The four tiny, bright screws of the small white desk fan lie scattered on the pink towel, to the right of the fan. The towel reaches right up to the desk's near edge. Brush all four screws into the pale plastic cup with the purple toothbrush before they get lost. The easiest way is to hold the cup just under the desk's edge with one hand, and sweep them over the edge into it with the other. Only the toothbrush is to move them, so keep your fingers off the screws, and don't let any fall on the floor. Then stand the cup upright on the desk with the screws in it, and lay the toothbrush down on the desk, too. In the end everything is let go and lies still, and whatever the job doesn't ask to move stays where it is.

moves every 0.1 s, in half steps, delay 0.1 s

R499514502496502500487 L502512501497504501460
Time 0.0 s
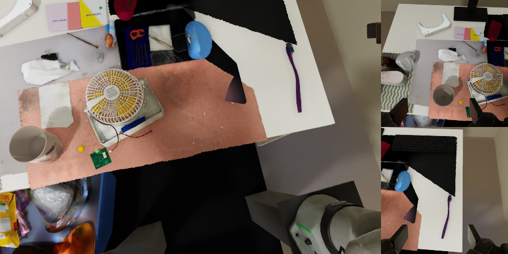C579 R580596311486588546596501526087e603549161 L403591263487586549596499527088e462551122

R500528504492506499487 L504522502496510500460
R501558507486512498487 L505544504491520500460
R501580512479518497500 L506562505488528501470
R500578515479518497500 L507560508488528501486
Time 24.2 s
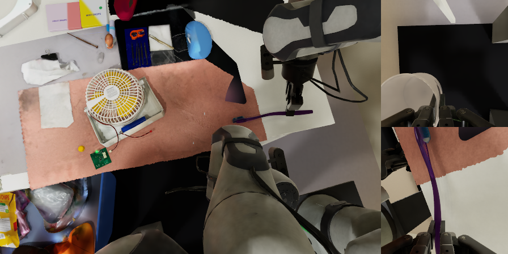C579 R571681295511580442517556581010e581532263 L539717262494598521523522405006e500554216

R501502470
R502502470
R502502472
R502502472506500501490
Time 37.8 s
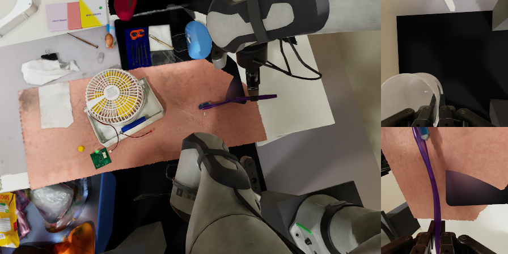C579 R546680306522582447516550585010e572538268 L520717256494597521523522405006e502553208

hold
R503494499
R503494499
R503494499
R503494499
R503494499
R503494499
R501494498
R502496496
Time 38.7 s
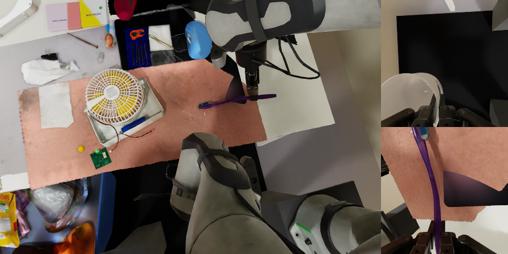C579 R546680306522582447516551585010e571538269 L520717256494597521523522405006e502553208

R502498496
R502500495
R502500495
R502500495
R502500496
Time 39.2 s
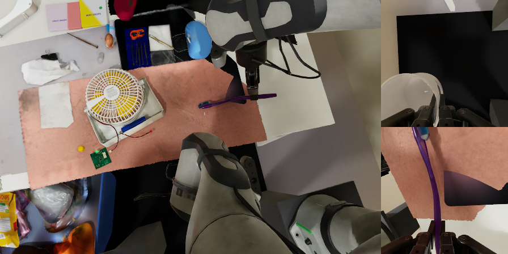C579 R546680306522582447516550585010e571538269 L520717256494597521523522405006e502553208

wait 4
R497506501
R497508501
R499512502
R499514502501500498490
R497516501
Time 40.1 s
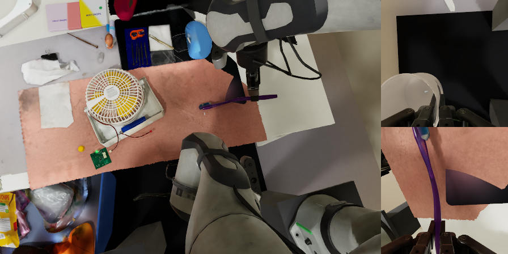C579 R547680305522582447516551585010e571538269 L520717256494598521523522405006e502553208

R497520503
R496522505
R498524505
R497528507
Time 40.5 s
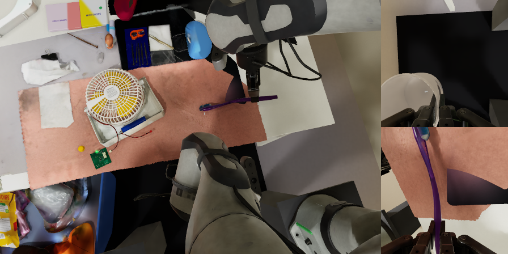C579 R547680305523582447516551585010e571538269 L520717255494598521523522405006e502553208

R497530507501500498490
R494530508
R500500500
hold
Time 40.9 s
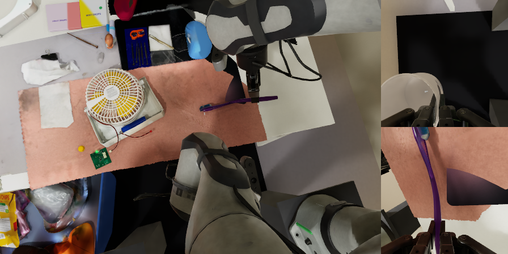C579 R547680305523582447515551585010e571538269 L520717255494598521523522405006e502553208

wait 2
R501504492
R500510485
R502510477
R503508475
R501508474
R500506476
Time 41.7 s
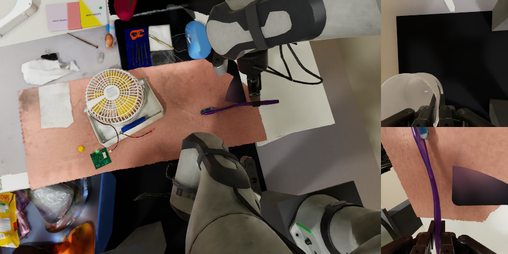C579 R548681301524581446516552584010e571537268 L520717256494598521523522405006e502553208

R500506476
R500506476
R497506477
R496506476
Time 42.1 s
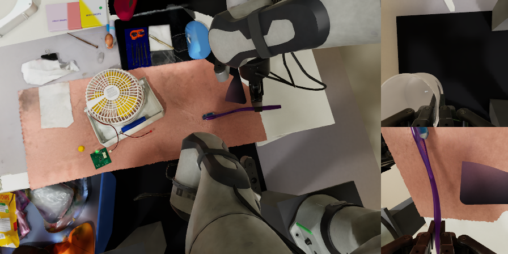C579 R549681298525581446515551584010e571536266 L520717256494598521523522405006e502553208

R496506476
R494506475
R495506473
R493504473
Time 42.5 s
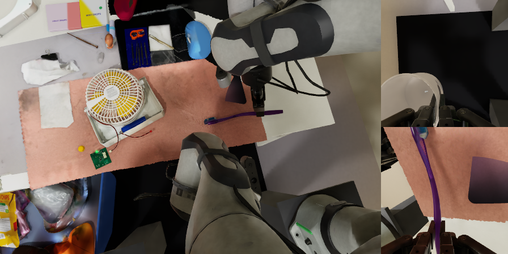C579 R550681294526581446515551584010e572535264 L520717256494598521523522405006e502553208

R493504473
R492504474502504505490
R490504474502504505490
R490504474502504505490
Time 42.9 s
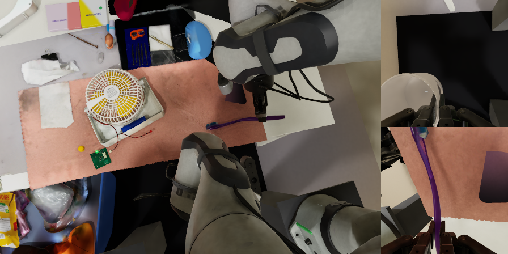C579 R552682291526581447515551585010e572533262 L520717256494598521523522405006e502553208

R488504473502504505490
R488504473502504505490
R486504472502506505490
R486502472502506505490
